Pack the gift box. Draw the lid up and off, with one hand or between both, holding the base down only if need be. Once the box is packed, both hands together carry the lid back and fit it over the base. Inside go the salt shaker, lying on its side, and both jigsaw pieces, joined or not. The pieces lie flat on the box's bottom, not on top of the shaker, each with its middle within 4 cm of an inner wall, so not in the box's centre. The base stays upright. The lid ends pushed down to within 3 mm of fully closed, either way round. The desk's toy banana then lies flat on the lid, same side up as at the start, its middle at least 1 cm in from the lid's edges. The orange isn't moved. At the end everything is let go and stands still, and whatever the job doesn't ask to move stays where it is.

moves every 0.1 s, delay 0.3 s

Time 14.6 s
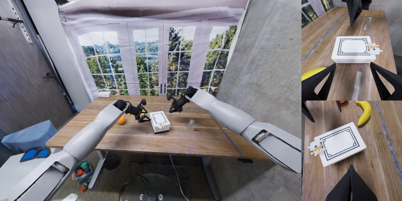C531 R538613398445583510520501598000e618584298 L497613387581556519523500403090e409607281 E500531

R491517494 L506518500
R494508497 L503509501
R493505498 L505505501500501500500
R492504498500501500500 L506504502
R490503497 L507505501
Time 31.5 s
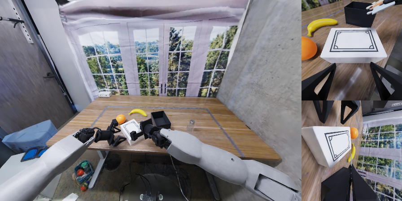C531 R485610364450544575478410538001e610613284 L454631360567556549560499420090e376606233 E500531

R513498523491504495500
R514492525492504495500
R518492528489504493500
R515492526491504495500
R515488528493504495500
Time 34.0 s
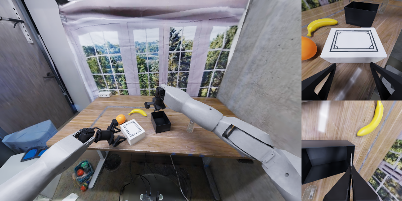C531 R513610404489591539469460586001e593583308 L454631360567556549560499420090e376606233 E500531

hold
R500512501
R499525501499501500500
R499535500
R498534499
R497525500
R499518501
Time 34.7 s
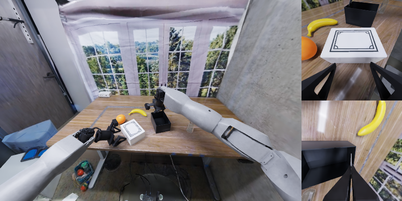C531 R513615405489591539470459586001e593585307 L454631360567556549560499420090e376606233 E500531

R499514501
R500513501
R500512500
R500510500
R499508501
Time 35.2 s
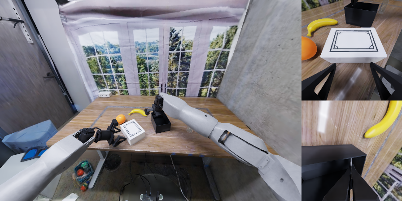C531 R512626406489592539470460587001e591590306 L454631360567556549560499420090e376606233 E500531

R499507502
R499508501
R499508500
R500506500
R500502500
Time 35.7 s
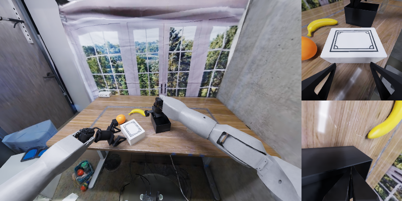C531 R512630406489592539470460587001e590592305 L454631360567556549560499420090e376606233 E500531

hold
hold
R500502500
R500502500
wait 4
R501501497500500500516
R502500495500500500516
R503500489500500500513
R506497486
R509495485
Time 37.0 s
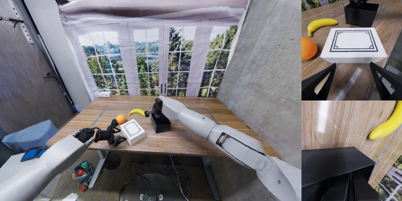C531 R511632406489592538470460587010e590592305 L454631360567556549560499420090e376606233 E500531

R510496485
R508487489
R505477493
R503461499
R502447503
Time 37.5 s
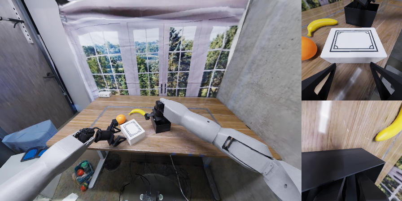C531 R513632399489592538469460586017e595594303 L454631360567556549560499420090e376606233 E500531

R502449504
R503456505
R503476503
R503490501
R502497500
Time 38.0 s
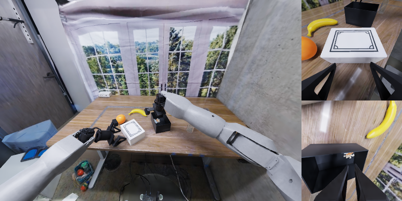C531 R513616397489592538469460586017e597588305 L454631360567556549560499420090e376606233 E500531

R502497500
R502497500
R502497500
R502497501
R501497501
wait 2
R512496497499501505540
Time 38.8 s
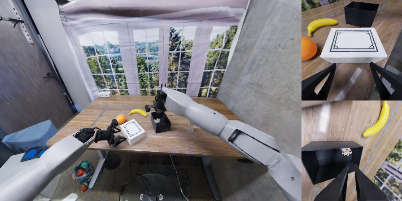C531 R514612398489591539469460586017e598586305 L454631360567556549560499420090e376606233 E500531

R524494493497502511540
R538495492496504514540
R546501492496505513530
R537504491496503511519
R532502490496502511507
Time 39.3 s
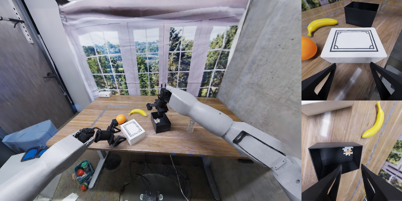C531 R517608395480591537474459588056e603588303 L454631360567556549560499420090e376606233 E500531

R532498490496503513500
R529498490497502512500
R535501492497503511500
R535500490496503513500
R531500490496503512500
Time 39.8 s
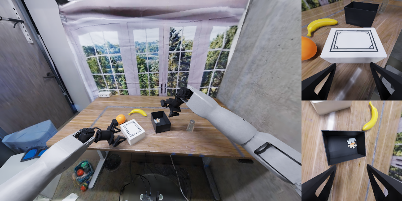C531 R534606391462587532488461591080e618594293 L454631360567556549560499420090e376606233 E500531

R534501491496503511500
R533499490496503512500
R529500491496502511500
R533501492496503511500
R534499490496503513500
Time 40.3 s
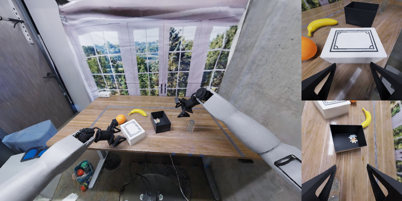C531 R549603387445579529501466594080e628599283 L454631360567556549560499420090e376606233 E500531

R531501491497503512500
R534503491496503512500
R534501490495503514500
R529503492496503511500
R532509492496504511500
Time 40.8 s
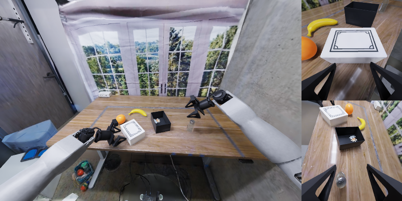C531 R564600383430566528512473595080e636603272 L454631360567556549560499420090e376606233 E500531

R532510490495503515500
R524513492496502511500
R525522493495503511500
R524520491495503515500
R519517493496503512500
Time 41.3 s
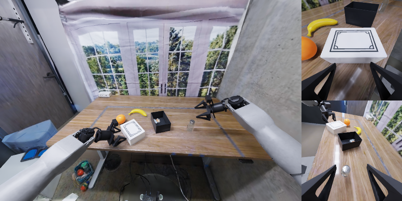C531 R579599379418550528522483596080e641607263 L454631360567556549560499420090e376606233 E500531

R517528493495503510500
R516526491496502514500
R515520494496502512500
R506529497496501506500
R497525500499500504500
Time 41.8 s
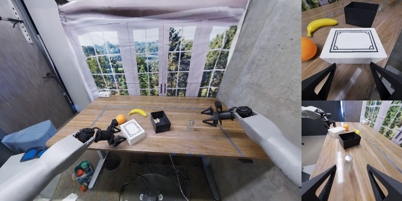C531 R589605375410533529529493596080e641612255 L453631360567556549560499420090e376606233 E500531

R495523501500500504500
R496522500498501503500
R497515499
R496510500
R496509501
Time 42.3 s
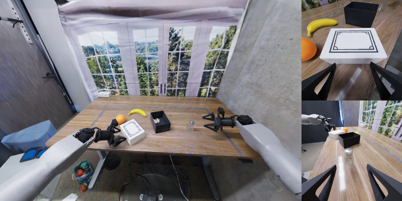C531 R593615375408525530531499595080e639617251 L454631360567556549560499420090e376606233 E500531

R494510501
R494511502
R495510501
R496511501
R496510501
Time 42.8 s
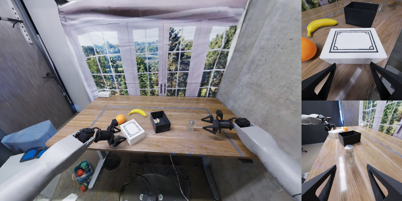C531 R591619374408524530531501595080e637619251 L454631360567556549560499420090e376606233 E500531

R497507501
R497505500
R498503500
R498503500
R498503500
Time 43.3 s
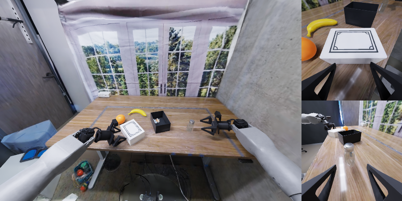C531 R590622375408524530531501595080e636620251 L454631360567556549560499420090e376606233 E500531

R499503501
R499503500
hold
hold
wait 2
R489503501500500500491
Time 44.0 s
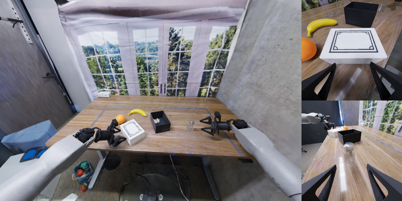C531 R590623375408524530531501595080e636621251 L454631360567556549560499420090e376606233 E500531

R480506501500500500491
R472508501500499501495
R473507502
R484504502
R488501503
R489501504
R489500505
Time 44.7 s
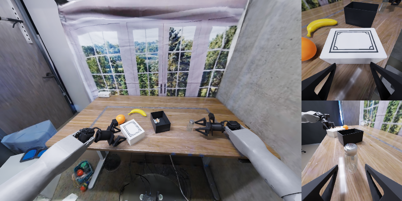C531 R581626376407524529531501595070e632623252 L454631360567556549560499420090e376606233 E500531

R490499504
R492499503
R494500503
R493500504
R492500504
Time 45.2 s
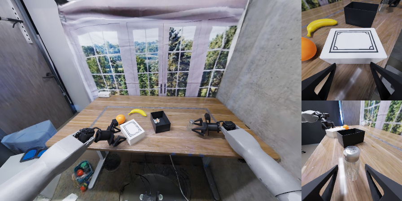C531 R576628377407524529530501595070e630625253 L454631360567556549560499420090e376606233 E500531

R492500504
R496499502
R499498501
R501498501
R501498501
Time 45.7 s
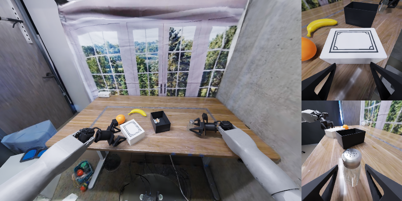C531 R572628378407523529530501595070e628625254 L454631360567556549560499420090e376606233 E500531

R501498501
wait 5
R500500500500500500494
R500500500500500500494
R500500500500500500488
R500500500500500500488
R500500500500500500488
R500500500500500500488
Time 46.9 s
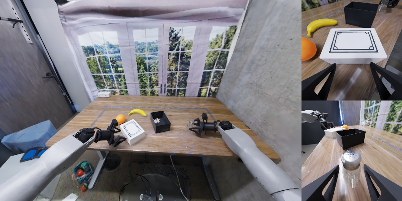C531 R572628378407524529531501595062e628625254 L454631360567556549560499420089e376606233 E500531

R500500500500500500488
R500500500500500500488
R500500500500500500494
R500500500500500500494
R499492500501499499494
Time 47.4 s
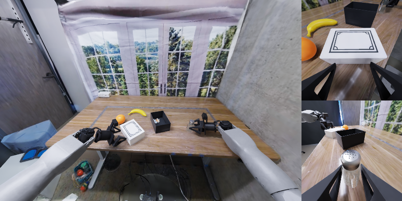C531 R572628378407524529531501595046e628625254 L454631360567556549560499420089e376606233 E500531

R499483500501498498504
R495478501504494494500
R492475502506491491500
R491471504508488488500
R490469504509487488500
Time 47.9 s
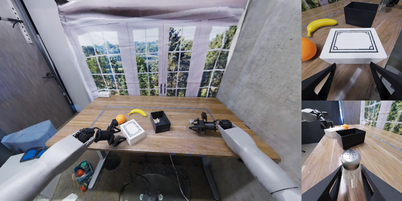C531 R571627378408526528529500596046e628624256 L454631360567556549560499420089e376606233 E500531

R490468505510487487500
R490470505509487487500
R490471505509487487500
R488472506509487488500
R485477506509487488500
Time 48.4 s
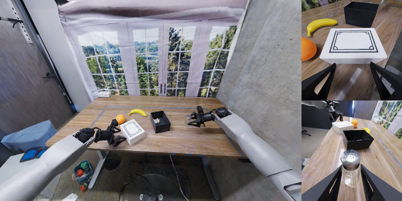C531 R566616379411543512506485599046e630615267 L454631360567556549560499420089e376606233 E500531

R483482506509487488500e498471526
R478487505508486488500e497471526
R480488505508486487500
R482487508509487487500
R479489508509487488500
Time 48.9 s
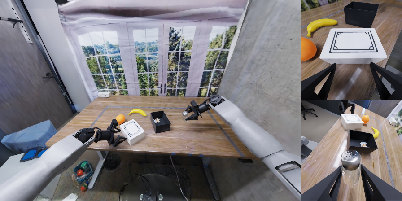C531 R558609380421562499479474594046e628604279 L454631360567556549560499420089e376606233 E500531

R473493506508486488500e489473524
R472495505508486488500e490470523
R476491507509486487500
R478485510510486488500
R475488508509486488500
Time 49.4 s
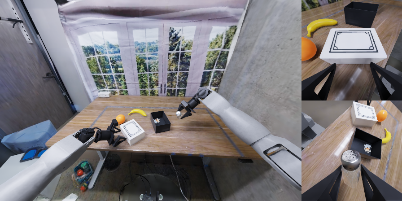C531 R549609381439579491451472583046e623593290 L454631360567556549560499420089e376606233 E500531

R473495505508486487500e485469521
R472496504507486487500e487466520
R476492506508485487500e485464520
R477484510510486487500
R474484509510486488500
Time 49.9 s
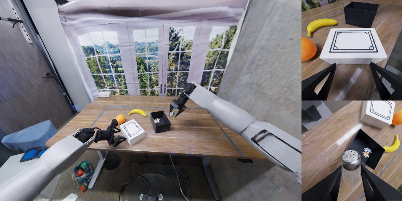C531 R539609384461592490427476565046e615583300 L454631360567556549560499420089e376606233 E500531

R472494505508485488500
R473501504507485487500e479470515
R479507503506489489500e485469512
R485504505506491491500e489472509
R489496507506493494500
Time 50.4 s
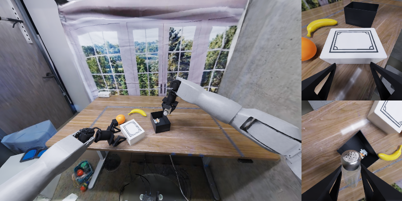C531 R528606387484599497410486542046e607571307 L454631360567556549560499420089e376606233 E500531

R492498505505495496500
R494504502502496497500
R494507500501496497500e496483504
R494507500501497497500e496480504
R495500502503497496500
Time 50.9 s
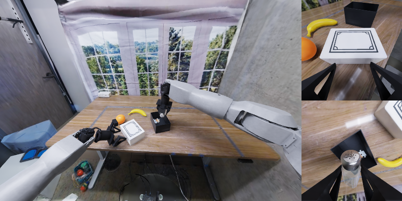C531 R523609389496600503405495530046e602563311 L454631360567556549560499420089e376606233 E500531

R493495504503497497500
R494499502502497498500
R496502500
hold
hold
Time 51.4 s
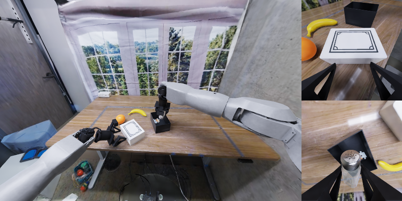C531 R521612389501600506403500525046e600558312 L454631360567556549560499420089e376606233 E500531

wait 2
R498512499500501500500
R497524498500503500500
R497533498
R498536497
R498527498
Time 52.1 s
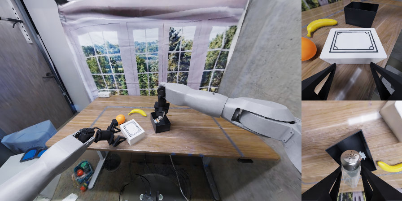C531 R520614389502600507403500525046e599559312 L454631360567556549560499420089e376606233 E500531

R499521499
R498515500
R498513500
R498512499
R499511499e497512498
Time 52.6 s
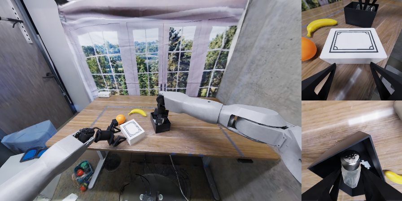C531 R520628389502600506403501526046e598566311 L454631360567556549560499420089e376606233 E500531

R499509499e498512498
R498510499
R499510499
R499507500
R499506500
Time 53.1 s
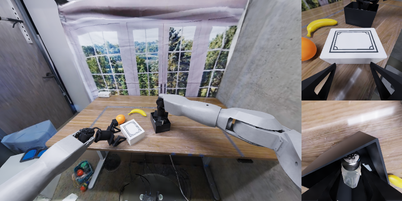C531 R520633389502600506404500526046e597569311 L454631360567556549560499420089e376606233 E500531

R499504499
R499504499
R499503499
R499503499
R499503498
R499503499
R499503499
R499503499
R499503499499500500514
R500502499499500500507
hold
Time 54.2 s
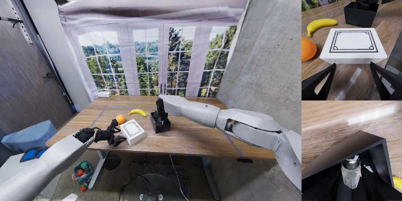C531 R520634389502600507404500527046e597570311 L454631360567556549560499420089e376606233 E500531

hold
hold
hold
R500497499
R500494499
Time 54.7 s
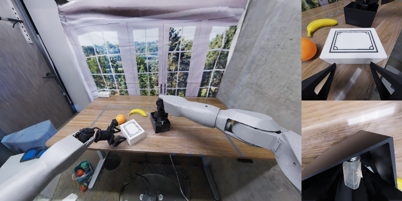C531 R520635389502600506404500527051e597570311 L454631360567556549560499420089e376606233 E500531

R500486500
R499477500
R500460502
R501447505
R502447507
R504455507
R505475504
R505490503e505488500
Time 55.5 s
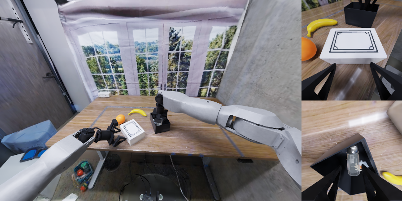C531 R518623387503600505403501525052e597566312 L454631360567556549560499420089e376606233 E500531

R505495502e505491500
R504493503
R503489505
R503491504
R503494503
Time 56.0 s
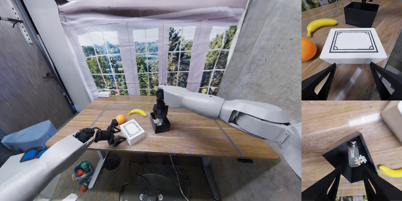C531 R519617388503600505403502525052e598561312 L454631360567556549560499420089e376606233 E500531

R503498501
hold
hold
hold
hold
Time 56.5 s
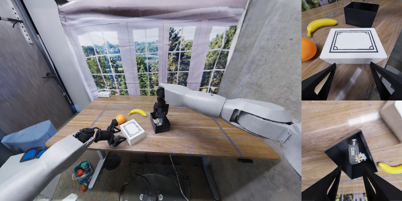C531 R520615389503600506403501526052e598560312 L454631360567556549560499420089e376606233 E500531

R493496499499504502460
R487493498497509504460
R480491497494513507462
R476493496493514508482
R476497496493515508500e487494504
R478502495492515507500e489495503
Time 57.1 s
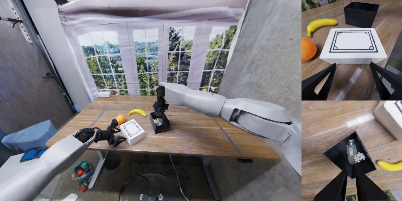C531 R518613389499600503406498535009e597560312 L454631360567556549560499420089e376606233 E500531

R482502497493515506500
R480498498494515507500
R480501496493515508500
R480506496492515508500
R481507496492516508500e496505500
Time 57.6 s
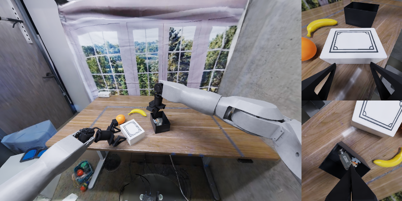C531 R508610387485599493420492559000e593559314 L454631360567556549560499420089e376606233 E500531

R481505496493516508500e497504500
R482501496493515507500
R482500497493515507500
R481502496492515508500
R481506495492515507500
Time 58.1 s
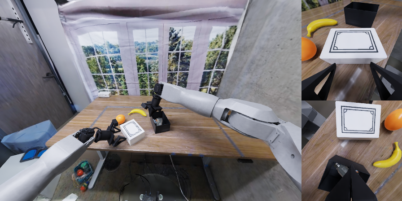C531 R499611385469594487441491581000e591562314 L454631360567556549560499420089e376606233 E500531

R481507495492515507500
R481505495493515508500
R481509494493514507500
R485513494494512506500
R491514496495508504500
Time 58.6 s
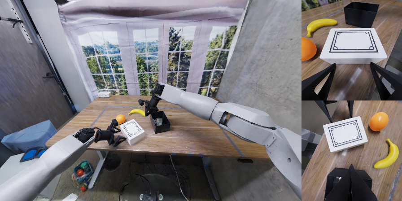C531 R491610385453588488467496594000e590567313 L454631360567556549560499420089e376606233 E500531

R496514496497503502500
R498511498
R498509499
R499509500
R499510500
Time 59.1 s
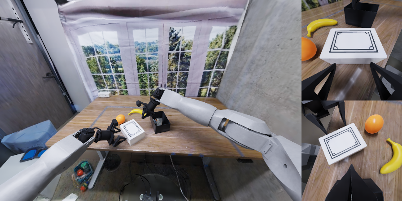C531 R485615383445583489481501598000e590574311 L454631360567556549560499420089e376606233 E500531

R499511499
R499509499
R498505499
R498503499
R498502499
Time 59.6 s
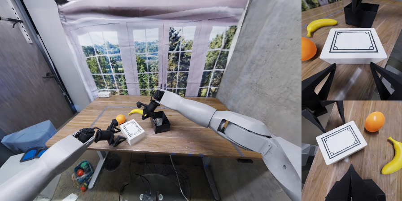C531 R486617383445583489482501598000e590576311 L454631360567556549560499420089e376606233 E500531

R498502499
R498502499
R498501499
hold
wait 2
R496511498 L501499500
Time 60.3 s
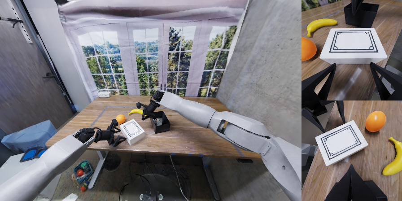C531 R485618383445583489482501598000e590577311 L454631360567556549560499420089e376606233 E500531

R492521496 L501499499500501500500
R489527493 L501498499500502500500
R490525492499498500500
R492519495 L499498501500502500500
R496510498 L499498501
R496506498 L502499503
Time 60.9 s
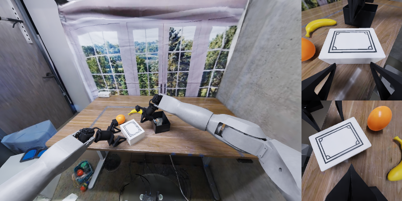C531 R482625382445582489482501598000e588579310 L454630360567556548559498419089e375606233 E500531

R495505497 L502501504
R493505496 L504502504
R494504495 L504501503
R495504495 L506501504
R494503494 L507502504
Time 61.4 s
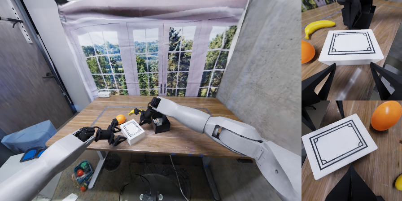C531 R480629381444582488481501598000e586582310 L455630360568556547557499418089e376605234 E500531

R492503492 L509503504
R491503490 L509503503
R491502489 L508503501
R491502487498497501500 L507503500
R491502487497497501500 L506504499
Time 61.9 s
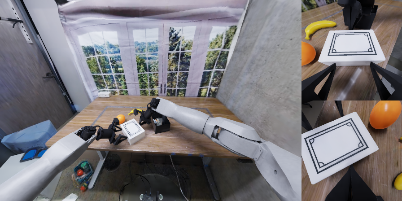C531 R480631382445583492484499599000e586582310 L455630362568556547558499419089e377606236 E500531

R490502487497497501500 L506504499
R490502487497497501500 L506504499
R491502487497497501500 L505504500
R491501487497497501500 L505503500
R490501487497497501500 L506503499
R490496486497497501500 L507497499
R489490486497497501500 L507491501
R489477486497497501500 L506479501
R489465486498496502500 L506467502
R489454487498496502500 L506456502
R489448488498496503500 L505449503503501499500
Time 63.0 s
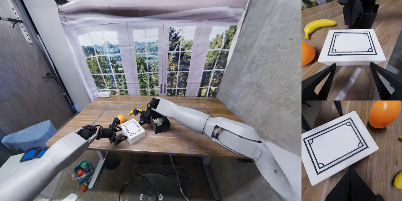C531 R480630382446584493485499599000e586582310 L456630362567558546558498419089e377606237 E500531

R494450489498498502500 L510451505503502499500
R500453490498499502500 L516455507503504499500
R511460492498500502500 L525461511504505498500
R519466494499502502500 L532466514505507497500
R525477496499503501500 L538478517505508496500e515499533
